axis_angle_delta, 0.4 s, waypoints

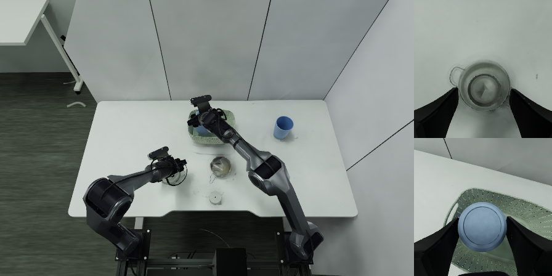R 497 51 148, 60 19 -78, 32 -95 2, 61. L 279 193 61, 29 18 -94, 48 -88 -2, 69. Camera -84 10 1015, 48 2 -88, 2 -100 -1

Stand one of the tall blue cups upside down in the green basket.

right position: 0.0 0.1 -2.9; rotation: 0.83 -0.35 -0.43 1.5; gripper: 2.1
left position: 0.5 0.3 -1.4; rotation: -0.57 -0.73 0.37 0.6; gripper: 6.8
